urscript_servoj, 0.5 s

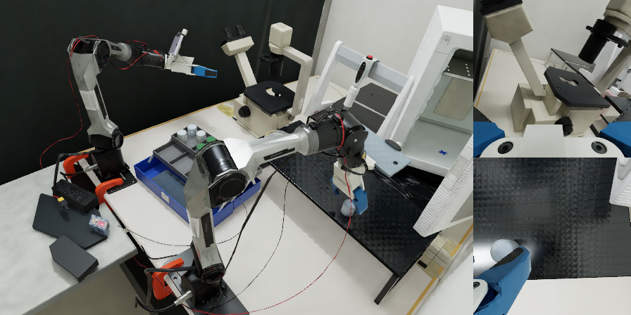R joints -21 85 -85 1 65 127, 373 -394 201, 44 -6 -89, -11 -99 1, 58. L joints 35 90 -55 -90 60 -128, 457 306 218, 86 -48 -16, -38 -83 42, 59. Camera -255 -626 849, 50 54 -67, 77 -63 7
servoj([-0.3621, 1.4834, -1.4890, 0.0097, 1.1391, 2.2212]) # right
rq_move(152) # right
servoj([0.6133, 1.5715, -0.9686, -1.5758, 1.0442, -2.2277]) # left
rq_move(150) # left

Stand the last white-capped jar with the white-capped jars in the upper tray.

servoj([-0.3681, 1.4890, -1.4829, 0.0139, 1.1302, 2.2137]) # right
rq_move(151) # right
rq_move(148) # left
